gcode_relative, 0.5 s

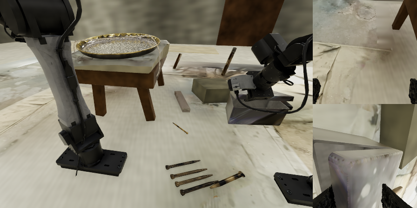R 301 -205 137, 62 3 -79, 78 11 62, 48. L 274 585 313, 83 1 -56, 0 -100 -1, 94. Camera -254 80 385, 85 12 -51, 15 -99 1

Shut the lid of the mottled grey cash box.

T1 G91 G1 X-8.9 Y-0.5 Z-15.7 A0.5 B-4.7 C-0.1 S50.7
